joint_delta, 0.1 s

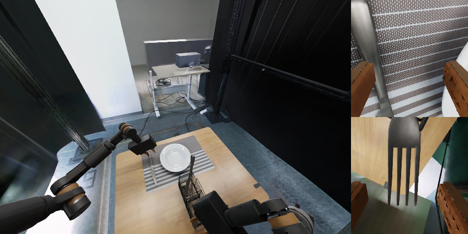R joints 135 -87 19 136 42 -104 -31, 205 -79 187, -3 49 -87, -74 -59 -31, 42. L joints -131 -92 130 -81 -30 87 -59, 580 164 66, 7 -35 -93, 25 -90 36, 40. Base. Camera 145 -1 741, 77 0 -64, 0 -100 0

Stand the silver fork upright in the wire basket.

R492504488489485516491499 L509503504475500497509501 B500500500
